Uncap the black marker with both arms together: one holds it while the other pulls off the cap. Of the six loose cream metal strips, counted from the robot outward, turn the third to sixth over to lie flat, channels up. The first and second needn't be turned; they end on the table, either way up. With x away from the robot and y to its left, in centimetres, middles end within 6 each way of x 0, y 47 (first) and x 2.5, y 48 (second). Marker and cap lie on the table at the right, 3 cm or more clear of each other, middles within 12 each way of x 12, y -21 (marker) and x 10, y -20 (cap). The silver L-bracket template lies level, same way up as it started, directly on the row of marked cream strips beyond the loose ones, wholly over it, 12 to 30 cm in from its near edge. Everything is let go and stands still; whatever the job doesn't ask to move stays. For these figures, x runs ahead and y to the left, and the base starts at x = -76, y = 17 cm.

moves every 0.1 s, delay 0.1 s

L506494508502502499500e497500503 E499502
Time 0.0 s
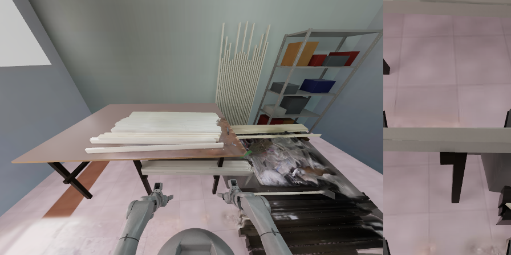C533 R562711350499586551600501501119e553608231 L448713347500586551600499502118e437608230 E500533

L524479530506507496500e490500512
L550456556512515491500e479498525
L571433571516522487500e469495537
L585415568517529486500e461489547
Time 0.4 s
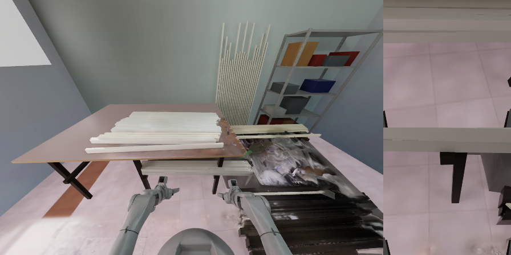C533 R562711350498586551600501501119e553608231 L473694367527575560596485476118e428605240 E500533

L593404550517534486500e456482553
L591403523515538487500e453473554
L581411491511540489500e452464554
L561423465507539491500e452455550
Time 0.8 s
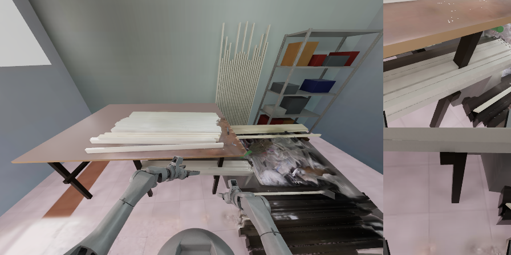C533 R562711350499586551600501501119e553608231 L509662371567557548569476432118e414597256 E500533

L536437447502537493500e455449543
L512449439498533495500e460446536
L493457439496528497500e465446527
L481463445494522498500e470449518
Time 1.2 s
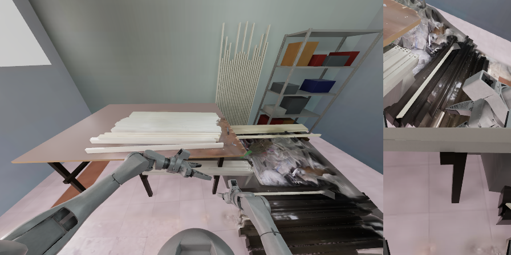C533 R562711350499586551600501501119e553608231 L519639341587549503523466409118e397576272 E500533

L477468455494517498500e477456511
L478475469495512499500e484466506
L485484483497506499500e490479503
L494492494e495491500
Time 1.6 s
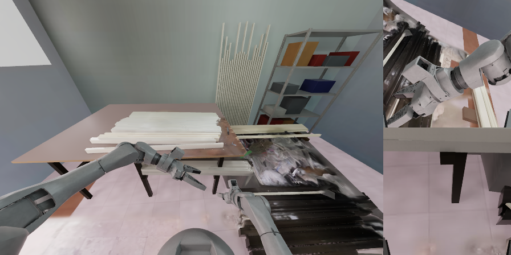C533 R562711350499586551600501501119e553608231 L512631330587548487509459409118e391565275 E500533

L499497498
L501498498
L501498499
L501498499
L501499499
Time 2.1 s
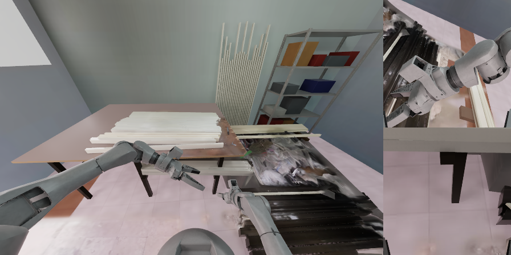C533 R562711350498586551600501501119e553608230 L512631329587547487508459409118e390563275 E500533

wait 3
R504498500e502500499
R513495501501502500500e506500496
R528489501503505499500e513501493
R541483501504507498500e519500488
R551476501505508498500e525500486
